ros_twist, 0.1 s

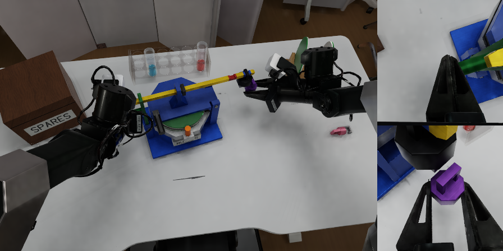R 469 -188 101, 48 72 -50, 83 -56 0, 29. L 419 141 132, 69 -9 -71, -14 -99 -1, 0. Camera 72 32 721, 45 -6 -89, -13 -99 0

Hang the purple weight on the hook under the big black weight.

right_twist: {linear: {x: 0.010, y: 0.021, z: -0.013}, angular: {x: -0.01, y: 0.01, z: -0.03}}
right_gripper: {position: 0.000}
left_twist: {linear: {x: 0.000, y: 0.000, z: 0.000}, angular: {x: 0.00, y: 0.00, z: 0.00}}
left_gripper: {position: 0.000}
